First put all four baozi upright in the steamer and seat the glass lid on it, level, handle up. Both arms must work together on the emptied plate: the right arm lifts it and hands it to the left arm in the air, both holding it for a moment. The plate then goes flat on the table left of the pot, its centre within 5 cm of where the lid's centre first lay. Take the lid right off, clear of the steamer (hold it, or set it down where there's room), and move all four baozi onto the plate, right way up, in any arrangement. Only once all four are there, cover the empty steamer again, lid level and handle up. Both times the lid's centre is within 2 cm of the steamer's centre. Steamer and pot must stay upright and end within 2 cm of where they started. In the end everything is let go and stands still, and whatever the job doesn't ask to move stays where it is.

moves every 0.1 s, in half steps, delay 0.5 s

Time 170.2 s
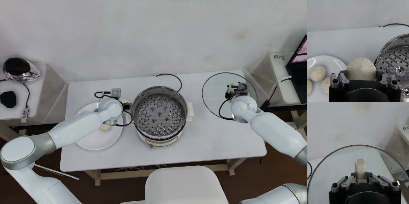C562 R594774409514571569598500481021e636703287 L452788398503587550600500494068e382698305

L447548476
L453554478
L453560480
L459564480
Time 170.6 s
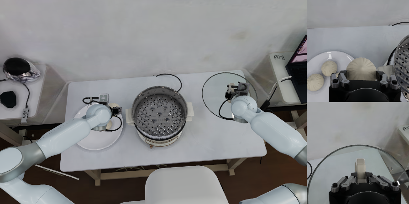C562 R594774409514571569598500481021e636703287 L440790395502586550600500497068e376699296

L459564482
L459564482
L457564482
L457564482
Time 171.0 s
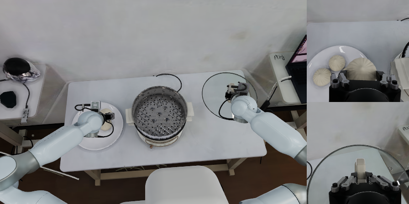C562 R594774409514571569598500481021e636703287 L429799390501586550600500498068e371702289

L457566482
L457566482
L457566480
L457564480
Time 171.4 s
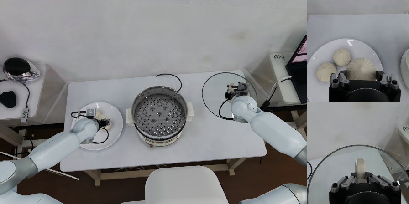C562 R594774409514571569598500481021e636703287 L421811387501586550600500498068e369705285

L459564482
L473542487
L480538491e500520498
L490538498e502524502
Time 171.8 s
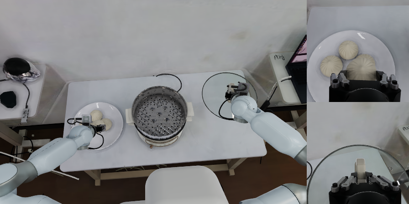C562 R594774409514571569598500481021e636703287 L414823385501586550600500498068e368708284

L486542493
L492528498
L496522500
L500522500
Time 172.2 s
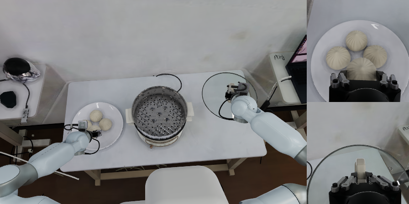C562 R594774409514571569598500481021e636703287 L407833382501587550600500498068e368711283

L500522498
L498520496
L498520498
L500520498
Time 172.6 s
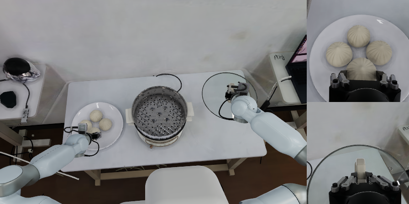C562 R594774409514571569598500481021e636703287 L405839381501587550600500499068e368715284

L500518498
L500514496
L500508498500500500523
L500504498500500500523
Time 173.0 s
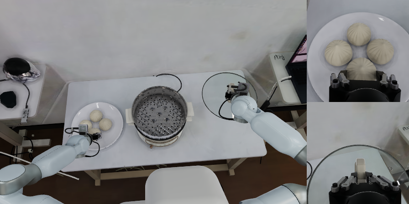C562 R594774409514571569598500481021e636703287 L405842382501587550600500499068e369716285

L500504498500500500518
L500504498500500500506
L500504498
hold
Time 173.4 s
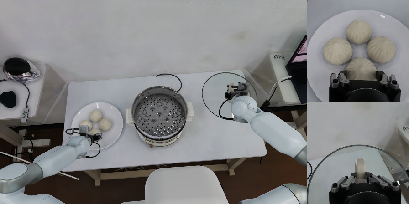C562 R594774409514571569598500481021e636703287 L405845381501587550600500499070e370717286

hold
hold
hold
hold
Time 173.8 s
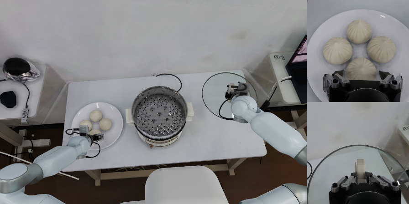C562 R594774409514571569598500481021e635702287 L405845381501587550600500499090e370717286

hold
R474500497 L500478500
R450500494500498500490 L500458500
R432500491500494500490 L500434504
R436500493500494500490 L504424504
R450500494 L506430506
R450500494500496500490 L506432498
R446500494 L505428486
R448500494500496500490e489512522 L505436488e484492455
R440500493500494500490e487514525 L508444490e488496461
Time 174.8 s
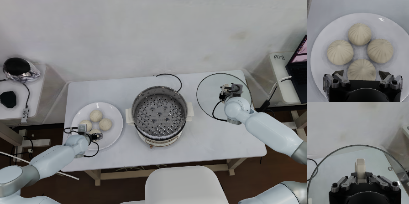C562 R585773408513571570598500482021e634702290 L404837380500587549600500499090e368714282

R432502491500494500490 L507448486
R422504488498494500490 L504466492
R420502490498494500490 L504482502
R420500492500492500490 L502494502
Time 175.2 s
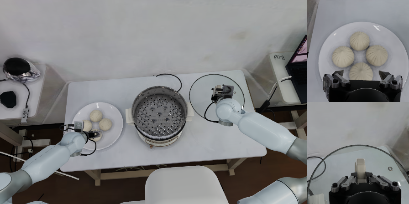C562 R575773407512571570599500484021e631701295 L404825378500587549600500499090e365710275

R420500490500492500490e470514541 L500496502
R422502488e468516541 L500496502
R422502488500494502490 L500496502
R420504488500492500490 L500496502
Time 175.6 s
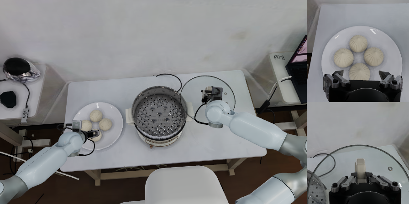C562 R563773405510571570599500486021e627703302 L405817376501587550600500499090e363709269

R424502489
R420502488500494500490
R418500490500492500490
R422500490498494500490 Le502490506
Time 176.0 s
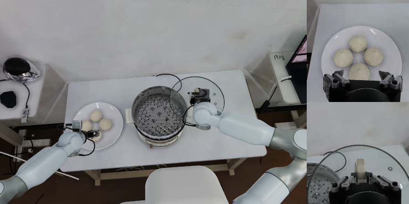C562 R548773404507571570599500490021e621704310 L405817376501587550600500499090e363709269

R422500490500494500490 Le502488508
R422500492500494500490
R426502491
R452500494500496500490
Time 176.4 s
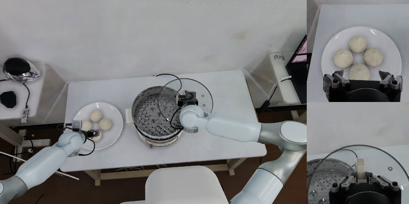C562 R533773401505571571600500493021e613705318 L405817376501587550600500499090e363709269

R458500494
R460502494500496500490e465476518
R454502494e461470520
R470496499
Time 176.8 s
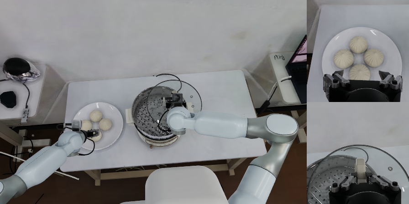C562 R519773400503571570600500496021e604705326 L405816376501587550600500499090e363707270

R478496501
R482500499
R482500497500498500490e480474507
R484500497e480468505
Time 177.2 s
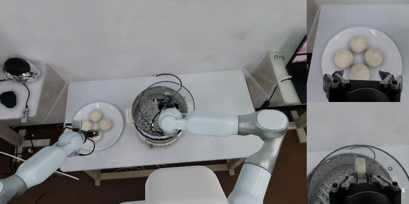C562 R510774398500571570600501499021e597703330 L405817376501587550600500499090e363707270

R486496501
R484498501 Le502490506
R486502499 Le502488508
R492502500e484474503
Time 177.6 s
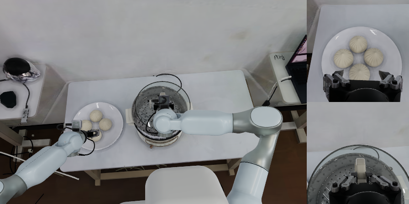C562 R505773398500571570600501499021e592701332 L405817376501587550600500499090e363707270

Re490474500
R500494504
R502496504
hold
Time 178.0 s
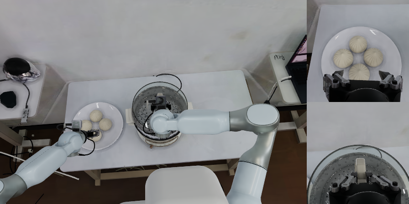C562 R502773397499571571600501500021e589697333 L405817376501587550600500499090e363706271

hold
hold
hold
hold
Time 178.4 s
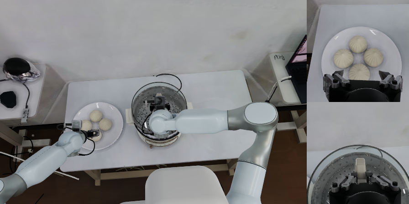C562 R501773397499571571600501500021e587694334 L405817376501587550600500499090e363706271

hold
R498518498498498498490
R498532498498498496490
R498530496
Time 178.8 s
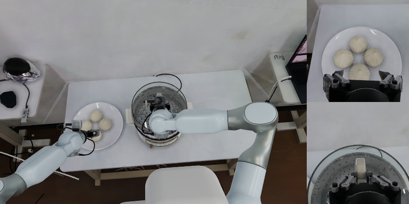C562 R501773397500571571600500500021e587694334 L405817376501587550600500499090e363706271

R496524496
R496522500498500498490e482488505
R498522498e480484505
R498514500
R498512500
R498514500
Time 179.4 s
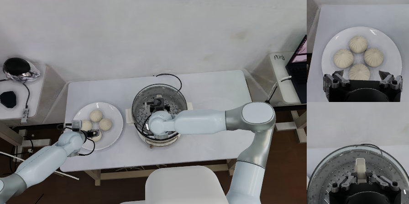C562 R501778397500571570600499501021e586695334 L405817376501587550600500499090e363706271

R498516500e488494503
R500516500e486492503
R500508500500500498535
R500502500500500498535
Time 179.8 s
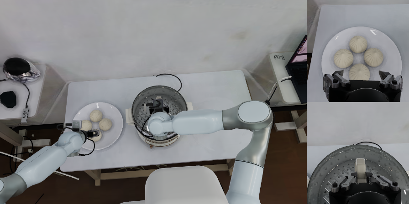C562 R501781397501572569600498501021e583694335 L405817376501587550600500499090e363706271

R498502498500500498529
R500506494498500500511
R502508494
R502508496
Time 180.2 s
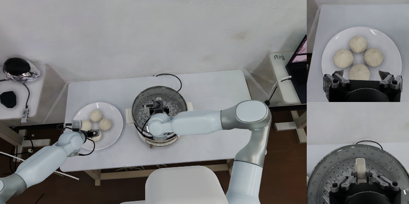C562 R501784397501572569600498501023e582693335 L405817376501587550600500499090e363706271

R502508496
R502506496
R502504498
hold
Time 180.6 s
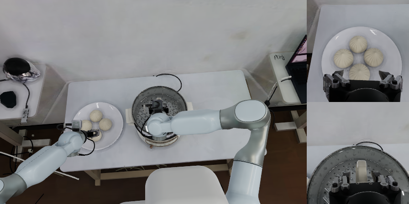C562 R500783398501572570600497501054e581693335 L405817376501587550600500499090e363706271

hold
hold
hold
R500476492
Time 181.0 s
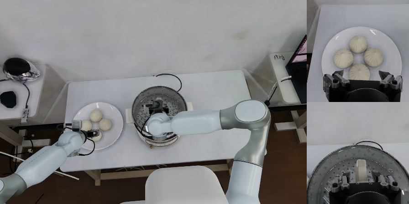C562 R500784397501572569600498501055e581693335 L405817376501587550600500499090e363706271

R501450484
R515426483504492500512
R529422479504484502512
R543430482504482504521
R547436486504482504515
R545446488504484504520
R543450490504486504513
